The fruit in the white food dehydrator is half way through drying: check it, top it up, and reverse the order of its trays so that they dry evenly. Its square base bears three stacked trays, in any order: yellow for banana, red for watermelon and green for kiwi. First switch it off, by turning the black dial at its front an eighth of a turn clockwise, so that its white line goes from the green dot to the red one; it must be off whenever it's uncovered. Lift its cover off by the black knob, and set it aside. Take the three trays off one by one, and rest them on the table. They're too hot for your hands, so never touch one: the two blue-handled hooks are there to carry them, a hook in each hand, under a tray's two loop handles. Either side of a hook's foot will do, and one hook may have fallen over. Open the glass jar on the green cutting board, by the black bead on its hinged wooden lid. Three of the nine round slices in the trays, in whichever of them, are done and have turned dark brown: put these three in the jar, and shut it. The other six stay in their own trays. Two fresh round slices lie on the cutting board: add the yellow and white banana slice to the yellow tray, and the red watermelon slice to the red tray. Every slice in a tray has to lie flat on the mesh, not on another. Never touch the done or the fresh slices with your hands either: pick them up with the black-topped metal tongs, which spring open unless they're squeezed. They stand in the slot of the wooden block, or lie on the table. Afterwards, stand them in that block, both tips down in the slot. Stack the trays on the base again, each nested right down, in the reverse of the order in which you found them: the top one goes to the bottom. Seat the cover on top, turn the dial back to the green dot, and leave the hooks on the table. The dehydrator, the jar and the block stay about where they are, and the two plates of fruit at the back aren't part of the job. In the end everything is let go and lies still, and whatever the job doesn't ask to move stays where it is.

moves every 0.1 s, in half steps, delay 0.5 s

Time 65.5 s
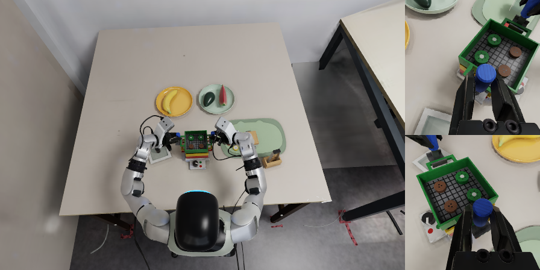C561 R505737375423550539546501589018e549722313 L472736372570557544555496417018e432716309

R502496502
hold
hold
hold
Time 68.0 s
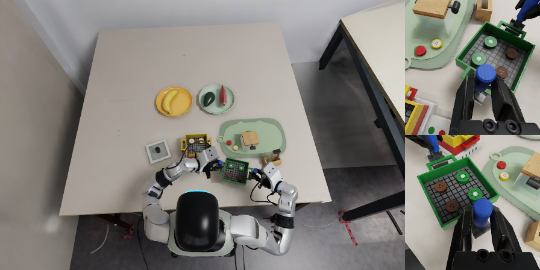C561 R551744334437545563570498571018e566734263 L520743340581554523527501404018e448731311

R503554488494500498490e499496490 L506544496
R499552488494500500490 L504546496
R499538488494500502490 L504534494
R499526486492502501490 L502520494
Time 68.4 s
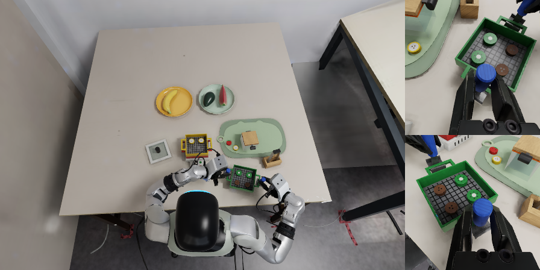C561 R558751329440542568573494568018e562736258 L527752336582554521523503403018e452735309

R501520486492502501490 L501512492
R499516486492502501490 L502510494
R501516486492500501490 L502510494
R501516486492500501490 L502510494
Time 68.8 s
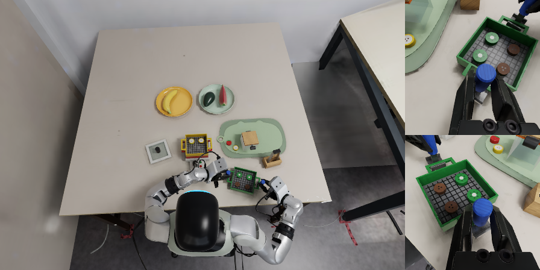C561 R559757329441542568573494568018e562736257 L527758336582554522523504403018e451737307

R499512490494500500490 L502508494
R500508494 L502504496
R500504496
hold
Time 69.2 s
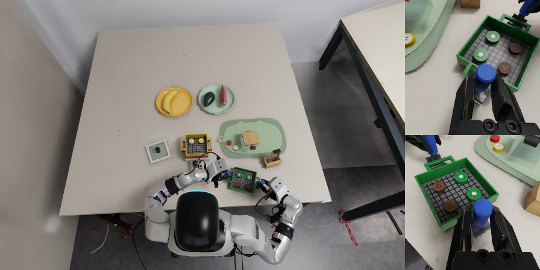C561 R559758329441542568573494568018e561737257 L527759336582554522523504403018e451738307

hold
hold
hold
R518500497 L482500503
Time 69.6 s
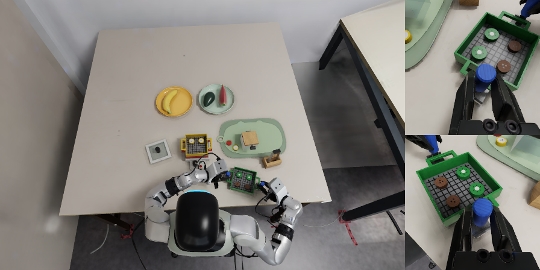C561 R559760327441544567574496568018e561737257 L527760336581554522523503403018e451738306

R535500491 L465500509
R536480493 L466484506
R522458498 L482466503
R508444501 L488454501
R502440502e525462488 L482450505
R491444513500496500490e528462496 L457450517500494500490
R478448524500492502490 L435454523498490498490
